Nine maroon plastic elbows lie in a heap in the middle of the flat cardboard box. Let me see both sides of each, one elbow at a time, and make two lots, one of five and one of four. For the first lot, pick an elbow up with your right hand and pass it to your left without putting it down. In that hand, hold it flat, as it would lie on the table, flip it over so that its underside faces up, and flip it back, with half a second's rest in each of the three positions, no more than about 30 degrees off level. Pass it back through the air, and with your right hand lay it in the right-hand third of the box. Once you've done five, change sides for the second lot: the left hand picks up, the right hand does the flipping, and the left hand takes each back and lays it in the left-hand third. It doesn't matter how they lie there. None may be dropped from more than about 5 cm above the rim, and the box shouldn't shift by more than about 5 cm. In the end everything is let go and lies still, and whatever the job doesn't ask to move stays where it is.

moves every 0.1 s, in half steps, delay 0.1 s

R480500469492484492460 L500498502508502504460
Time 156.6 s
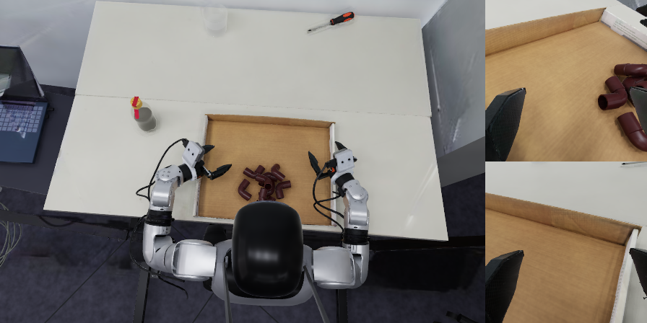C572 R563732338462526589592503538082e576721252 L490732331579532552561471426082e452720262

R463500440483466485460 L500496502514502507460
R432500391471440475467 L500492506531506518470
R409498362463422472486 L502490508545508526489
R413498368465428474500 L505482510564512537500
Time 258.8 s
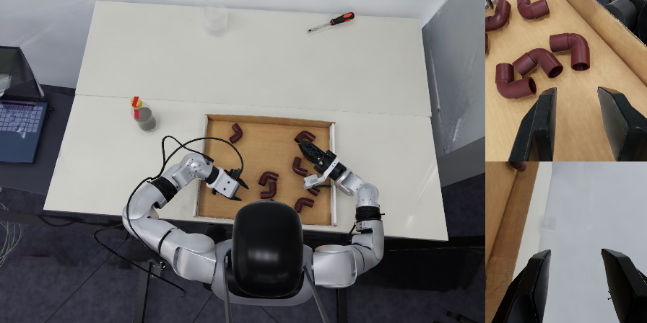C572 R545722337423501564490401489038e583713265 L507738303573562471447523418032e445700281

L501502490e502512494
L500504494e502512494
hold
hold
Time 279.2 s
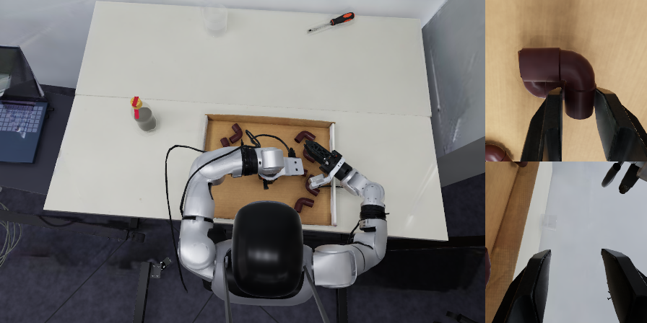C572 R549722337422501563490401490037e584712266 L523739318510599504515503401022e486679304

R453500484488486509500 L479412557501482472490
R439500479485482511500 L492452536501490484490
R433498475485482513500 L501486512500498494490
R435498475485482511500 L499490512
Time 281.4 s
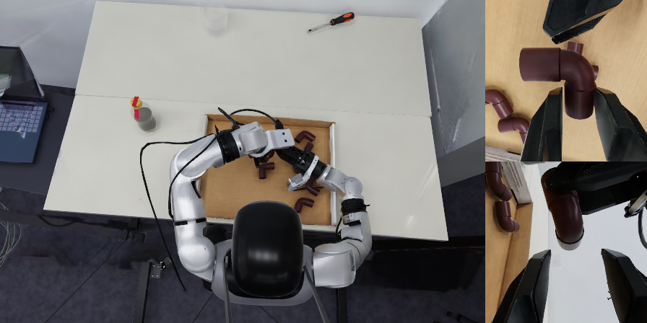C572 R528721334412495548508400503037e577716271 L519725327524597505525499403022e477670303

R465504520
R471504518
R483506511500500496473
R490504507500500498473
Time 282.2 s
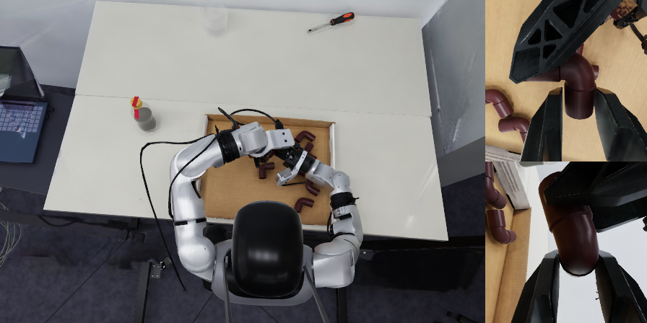C572 R521722338412494548508400503022e573717275 L519725327524597505525499403024e477670303

L492480498499500490513
L484462497501498480500
R498500500496500500490 L478452495502496460500
R500500500490500501490 L479452489501498446500
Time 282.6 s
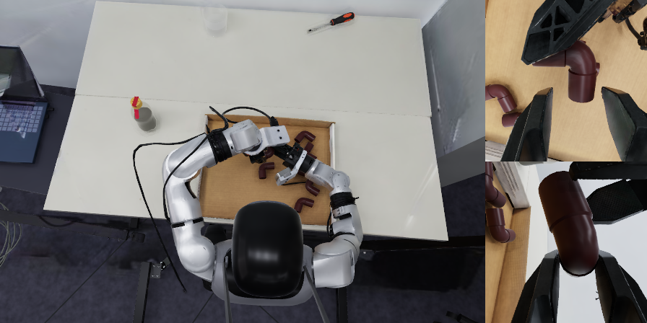C572 R521722338412495548508400503022e572717275 L516720327533594506527497404038e468670300

R500498500480500503490 L482470491503498438500
R502498500472500503490 L490480491505500434500
R504498500478500505490 L500484492505502444500
R504498500486500505490 L504482496508502456500
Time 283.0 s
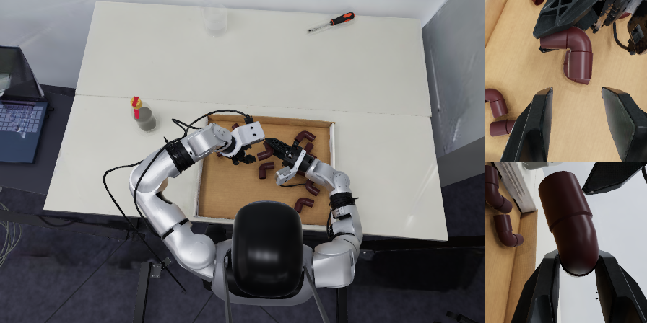C572 R520722338412499548508401514022e572717275 L511718327561579509529488405038e454674294

R504500500492502502490 L510484495507504474500
R504502500 L506490500503502488500
R504500500 L506492500
R504500502
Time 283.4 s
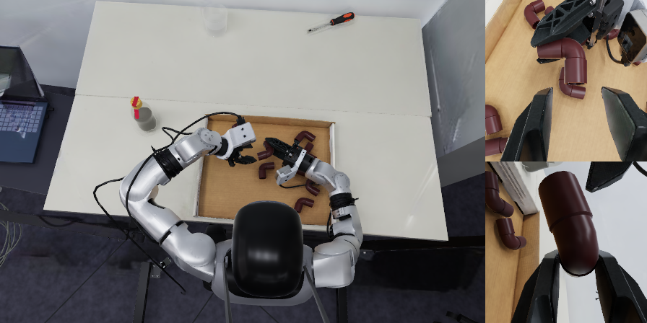C572 R520722338412500548510402518022e573717274 L512716326572569509526486404038e449678291

hold
hold
hold
hold
R500502500484500509490
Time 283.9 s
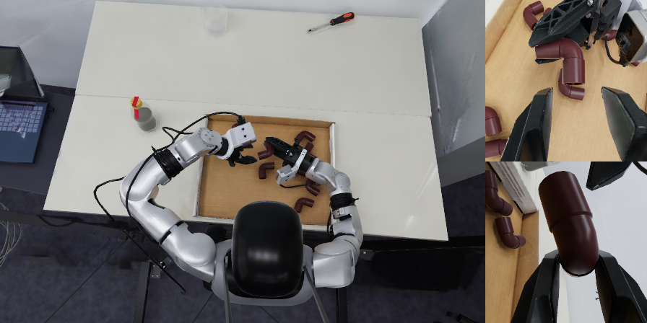C572 R521722338412500548510402519022e573717274 L513716326572569509526486404038e449678291

R500502500467500518490
R500498500430500542490
R498498498401500557490
R496494498368500579490
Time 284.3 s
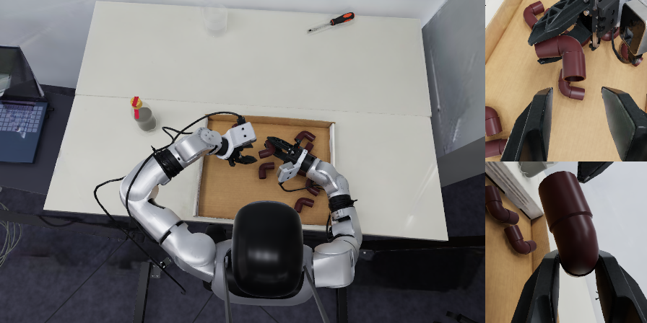C572 R522723338413502549523413543022e572718273 L513716326572569509526486404038e449678291

R494492498348498592490
R490496495331496601490
R490498493323494605490
R489500489323494603490
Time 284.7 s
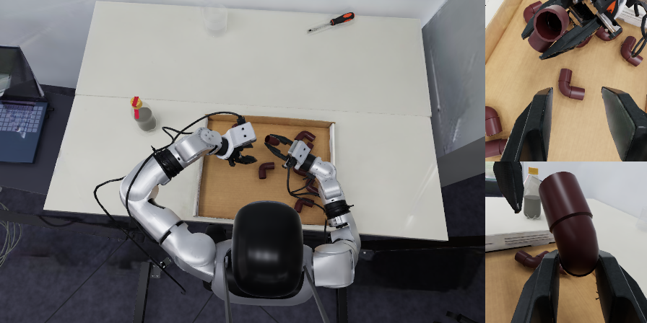C572 R522722339415500552552500585022e571720270 L513716326572569509526486404038e449678291

R487500489327494601490
R487496487348492590490e456502534
R489496485366492581490e448504533
R493496486403492559490
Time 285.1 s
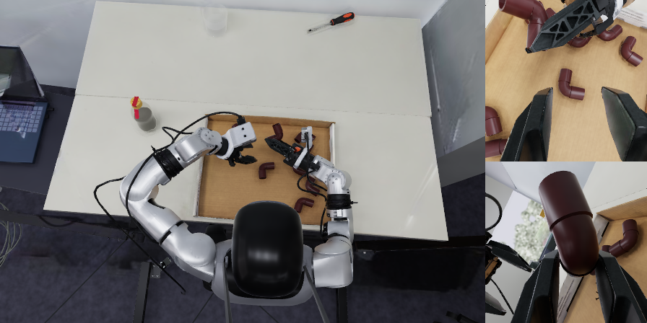C572 R521722339415502553523591534022e567720274 L513716326572569509526486404038e449678291

R499492488434494541490
R498494492469494522490
R494492494489496511490
R494496498
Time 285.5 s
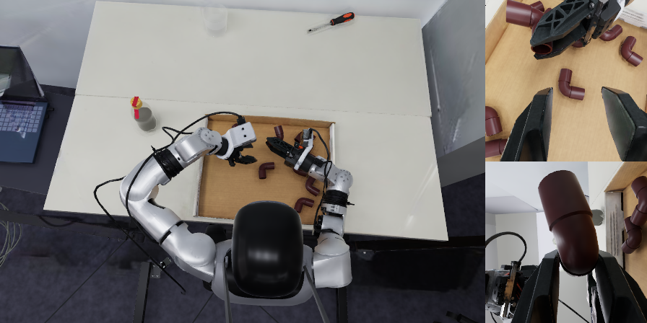C572 R522722338415502552499600496022e562720277 L513716326572569509526486404038e449678291

R492496498
R490496497
R490496497
R492496496
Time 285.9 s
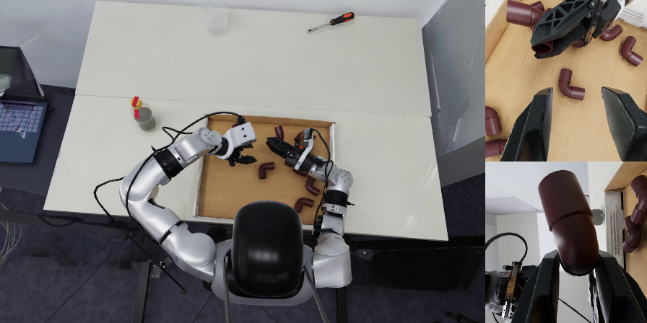C572 R522722338414502552499600495022e562720277 L513716326572569509526486404038e449677291

R494498498
R496498498504498498490
R498500500508498496490
R500502500539498478490
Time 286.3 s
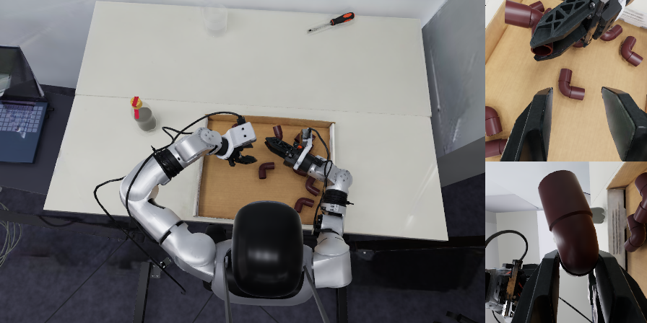C572 R521721338414501551499600497022e562720277 L513716326572569509526486404038e449677291

R502504500566500461490
R502506500605502437490
R500510500628502423490
R498502500656500410490
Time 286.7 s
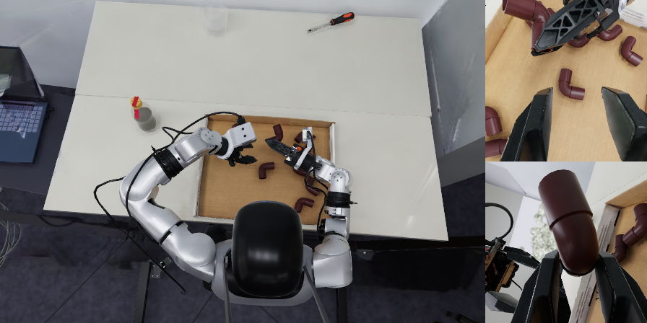C572 R521722338414500551523589538022e566720275 L513716326572569509526486404038e449677291

R494498498671498401490
R494496496681498397490
R496496494685498394490
R498502492673498399490
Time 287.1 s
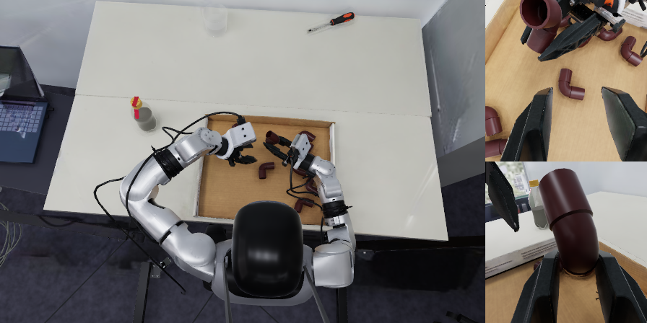C572 R521721339414498551550481584022e569720271 L513716326572569509526486404038e449677291

R497508488659496404490
R495506486630494421490
R497510486605494435490
R502510492564498461490
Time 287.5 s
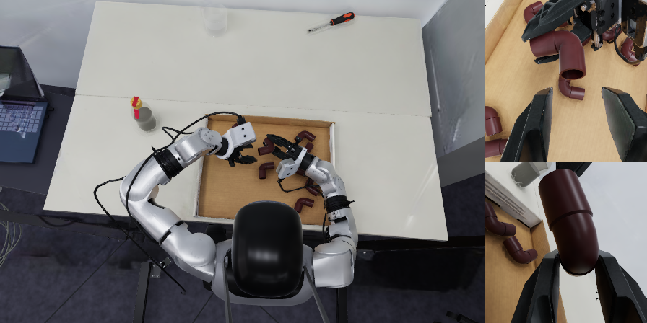C572 R520721338413499549523411540022e570719273 L513716326572569509526486404038e449677291

R506508498537500476490
R508504502514502491490
R508502504506502496490
R508498504
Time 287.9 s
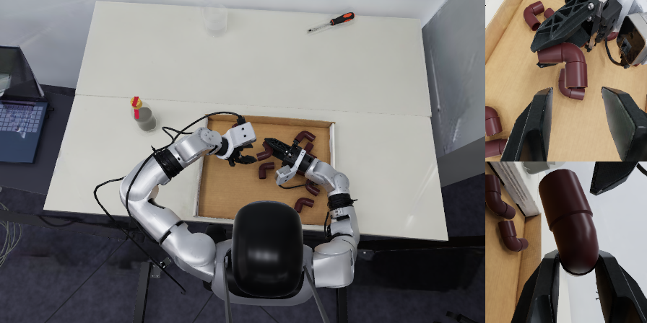C572 R520722337412501547510402520022e571718274 L513716326572569509526486404038e449677291

R508498504
R508500504
R508498504
R506500504
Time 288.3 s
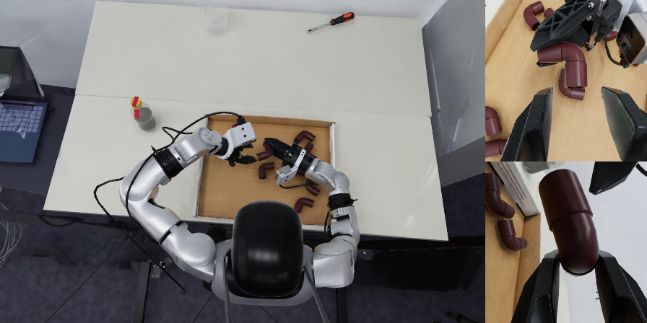C572 R520722337412501547509402519022e571718274 L513716326572569509526486404038e449677291

R504500502
hold
hold
hold
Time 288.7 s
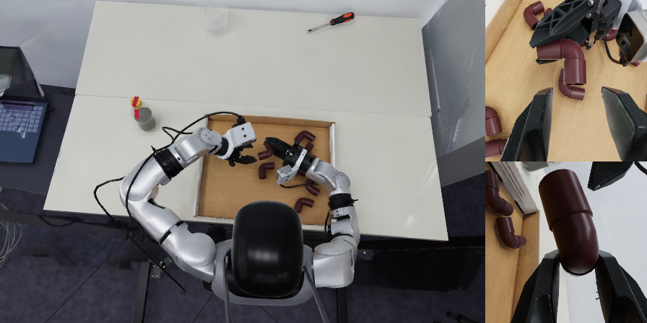C572 R521722338412501548509402519022e571718274 L513716326572569509526486404038e449678291

hold
L504504500
L508508502500500496500
L516516503
L526522505500500494500
L530524504
L528528507
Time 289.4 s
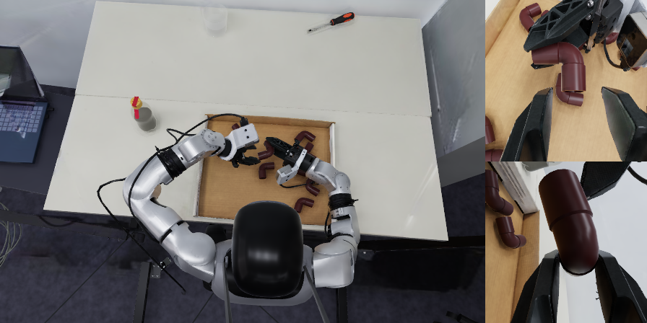C572 R521722338412501548509402519022e571718274 L516719326574566508525484405038e451680292

L526524505
L520520507
L512512505502498500472
L506508504502498500472
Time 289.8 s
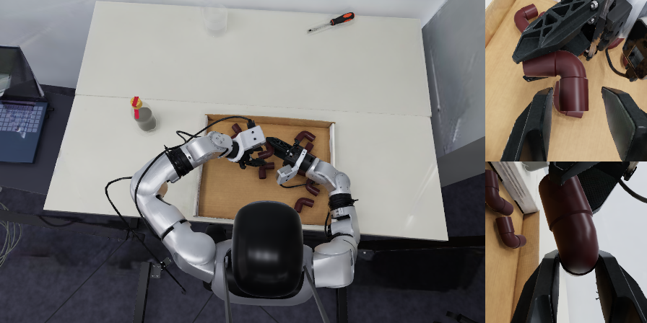C572 R521722338412501548509402519022e571718274 L520722327575566508525483405033e453682294

L502504500500500500483
L502502498500502500489
R502500500500500502517 L502502498500502500489
R504500498500500502517 L502502498500502500489
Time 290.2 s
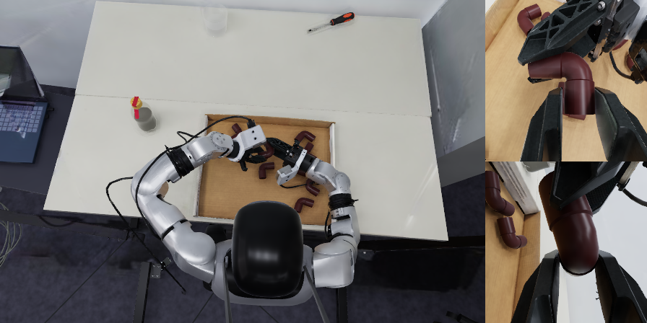C572 R521722338412501548509402519024e572718274 L520722327575566509527484405022e453683294

R535500488504502498512 L472526499503502512490
R565500477506504496500 L442546503505502522490
R595496475516508491500 L398588507510504538490
R605490479521508489500 L374614508512504547490
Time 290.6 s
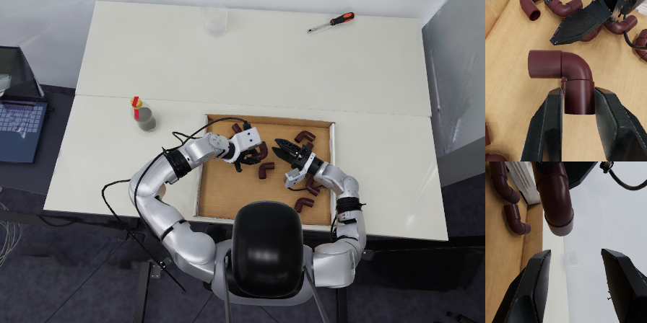C572 R529723336414502551508402516037e576717271 L514728327569571510527487405022e451683293

R602496493527512483500 L392610507510504540490
R590502503527514481500 L426592506508504530490
R581504512525514481500 L462562506505504514490
R577504512523514481500 L482542505504502508490
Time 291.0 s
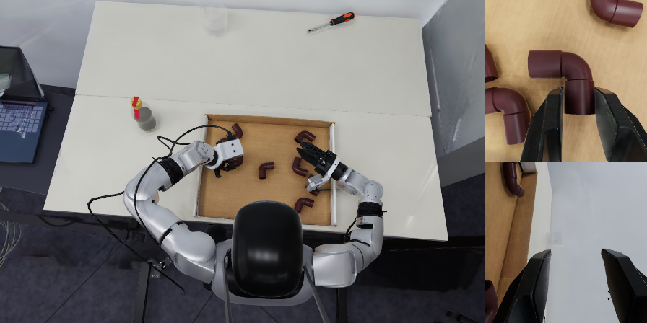C572 R546721335418500557500400500037e582712268 L498745328554583512527496404022e448687290

R561506511517512485500 L494522504502500502515
R547504510515510489500 L496510502502500502515
R526502507508506494500 L496506500500500502511
R512504503502502494500 L496504500
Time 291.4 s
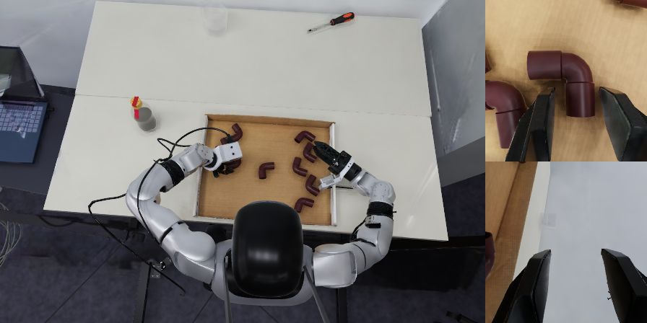C572 R555721336421500562492401490037e585709268 L497749328553584512526498403035e449689290

R504502502 L496504500
R504502502
R504502500
R504502500
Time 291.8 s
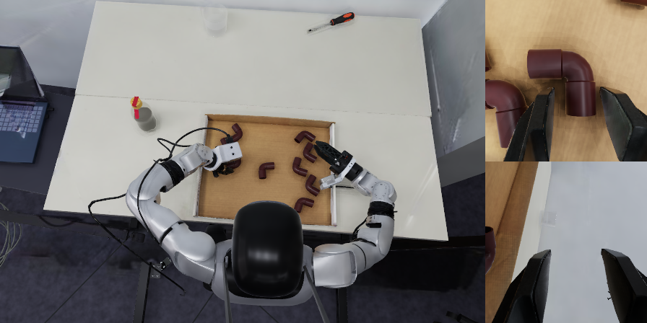C572 R556721336422500562491401489037e585709268 L497749328553584512526498403035e449689290

hold
hold
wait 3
L508486500500502506500
L518474497501504510500
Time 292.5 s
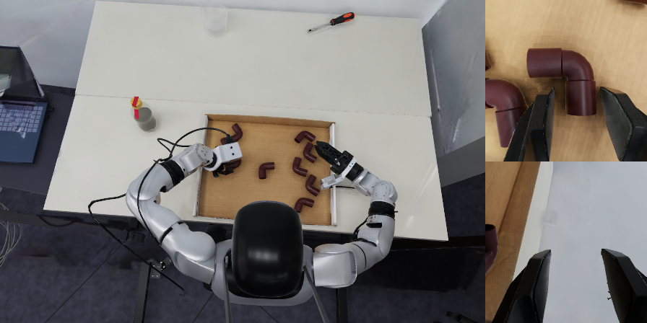C572 R556722336422501562490401490037e586709268 L497749328552585512526498403035e450688291

L566448495497512528500
L608432493494518544500
L626440492493518556500
L622458492491514557500
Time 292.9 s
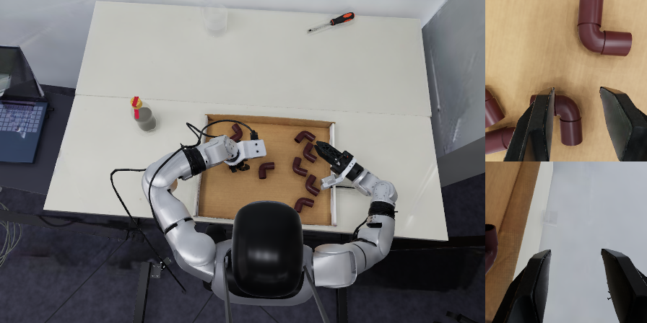C572 R556722336422501562490401490037e586709268 L512740328537593508514503401035e462682299

L574478500494504540500
L529486513497496524500
L495494516501492510500
L499494510
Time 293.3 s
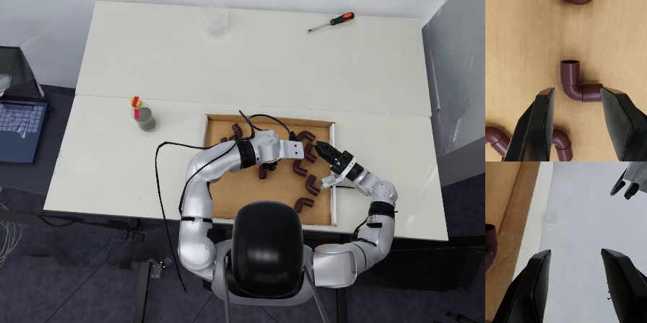C572 R556722336422501562490401490037e586709268 L526736327516599503507501400035e486677304

L494494508
L496494508
L496494508
L496494508
L496496506
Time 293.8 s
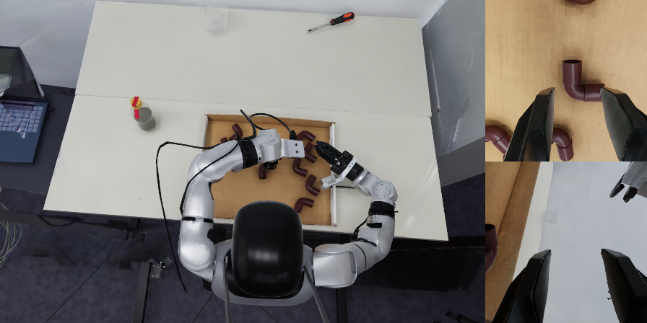C572 R556722336422501562490401489037e586709268 L526736327515599503508502400035e487677304

L498498504
hold
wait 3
L498508500500500492500
L498518500497500486500
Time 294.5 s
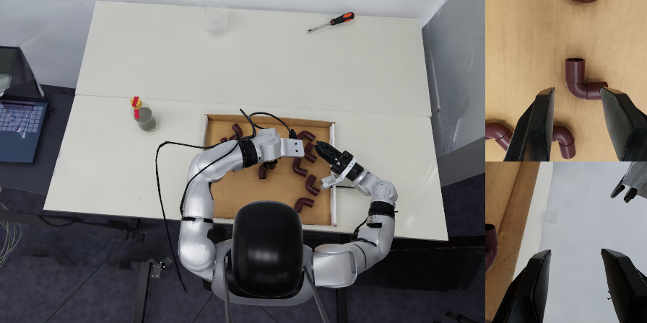C572 R556722336422501562490401489037e586709268 L525736328515599504509503400035e486677304

L500536496497500476500
L508548494497502472500
L514552495497502478500
L528548495499504488500
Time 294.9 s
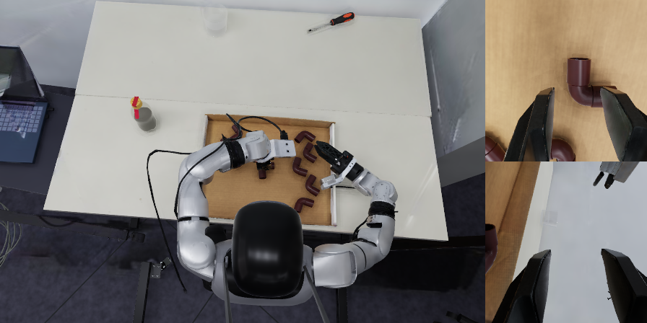C572 R556722336422501562490401489037e586709268 L524742328526596502510499401035e481682304

L524542501
L516538499
L508524500500500498475
L506514498498500498475
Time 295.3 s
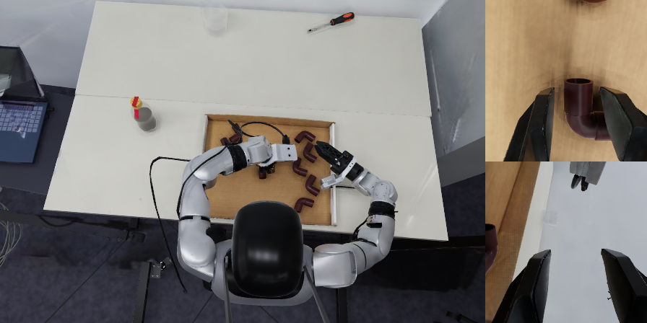C572 R556722336422501562490401489037e586709268 L527749328530595502509500400030e482687304

L504508496498500498485
L504506494498500500489
L504502492498502500489
L504498492498500500489
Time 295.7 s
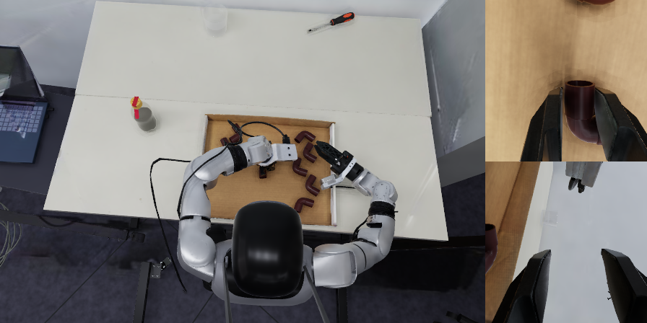C572 R556722336422501562490401489037e585709269 L527750329530595503510500400022e480687304

R492498500492498508500 L502468496501494490490
R486498499483496515500 L500440500505488480490
R474494495468490532500 L500416508512476459490
R464492494456488540500 L510410503515470443490
R451490490441484553500 L505412512520460427490
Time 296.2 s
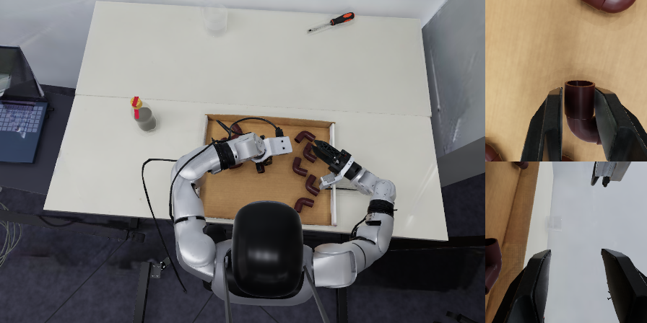C572 R554722337420502560500400502037e585709270 L524740332541590514522505403022e473686303

R445486487435482561500 L511414515526456417490
R443480489431480568500 L517408521531452408490e421582434
R441482489425480570500 L510398530535446404490e440588427
R442486493423480568500 L506386536539446404490
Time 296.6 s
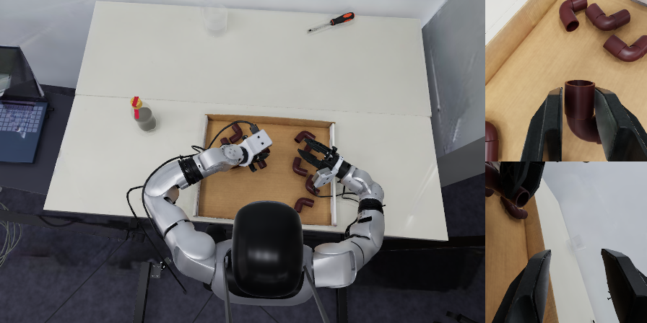C572 R543720335414494551533417545037e582711272 L523730335570557544556496417022e455698292

R441488491423480568500 L494384542543444408490
R447496491431482560500 L490402535536450418490
R451496490437484553500 L491406528534454424490
R462498492452486538500 L487428523525464445490
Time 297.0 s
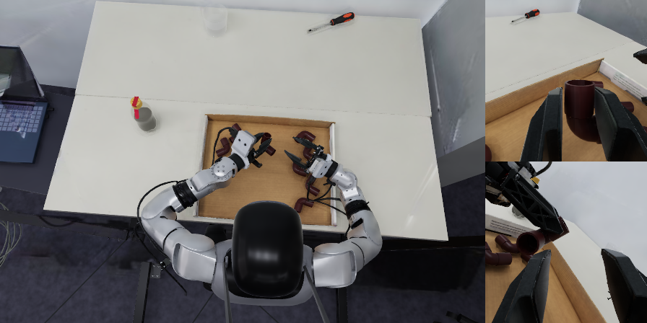C572 R536718334413484547549452573037e581712271 L522717342568515572573481435022e453710282

R472500493463490530500 L487450515518474459490
R482502495479494517500 L490472507511486477490
R490504495490496508500 L496484498505494488490
R494504494 L500492496
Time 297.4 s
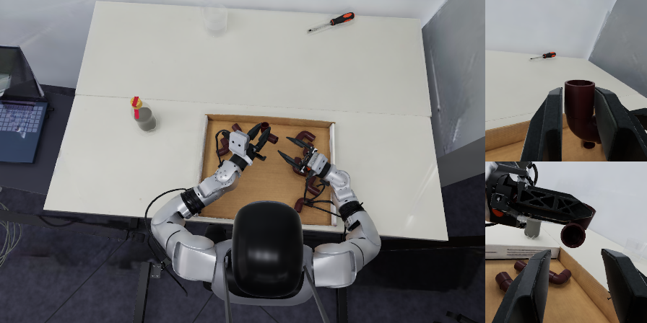C572 R532717333414480547551475582037e581713270 L520710345557494582578471444022e457716280

R496504496 L502496494
R496504496 L502496492
R496504498 L502496492
R498502498 L504496494
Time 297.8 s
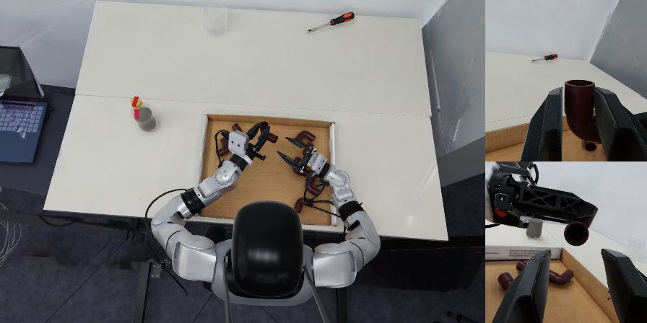C572 R531717333414479546550475583037e580713270 L519710345556494582578471444022e457717279

L502496496
hold
hold
hold
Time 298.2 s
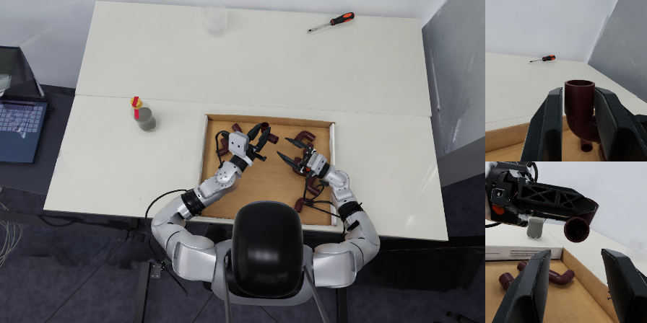C572 R531717333414479546550476583037e580713270 L520709344557493582577470444022e457717279

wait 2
R494498502502500500500
R490496507504500498500
R479494513508500498500
R471492522512498495500
R465490522510498497500
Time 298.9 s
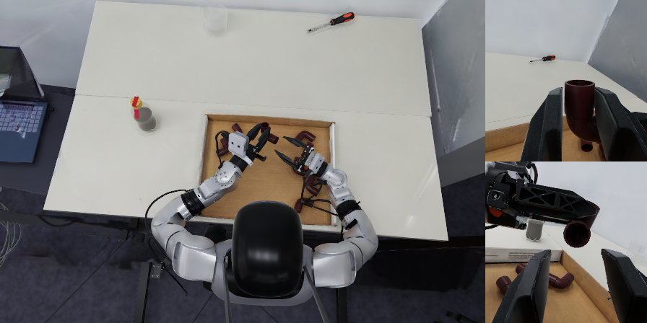C572 R529716334414478545550474583037e579714272 L520709344557493582577470444022e457717279

R465492522506500496500
R469494518
R471496516
R483498511500500498473
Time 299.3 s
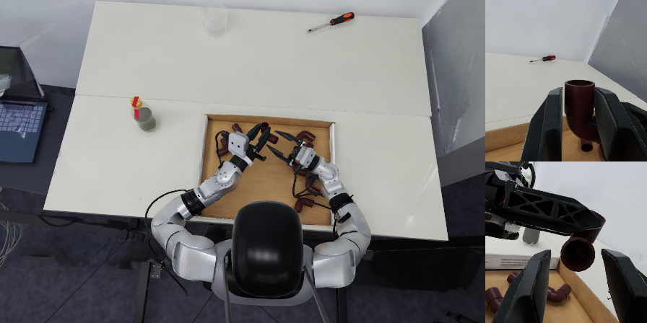C572 R523715337413477544549471582037e576714275 L520709344557493582577470444022e457717279

R490498507500500498473
R496498504500500498483
R496498504500500498489
R496498502500500498490 L500500498500500500517
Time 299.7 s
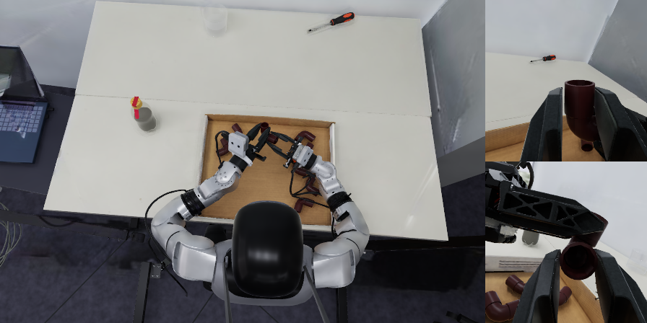C572 R522715338413478544549471582022e575714276 L520709344557493582577470444022e457717279

R496498502502500498490 L500500496500500500517
R496498502 L489500481495506512512
R498496502 L478500467491508524500
R500498500508500496490 L472498457480518549500
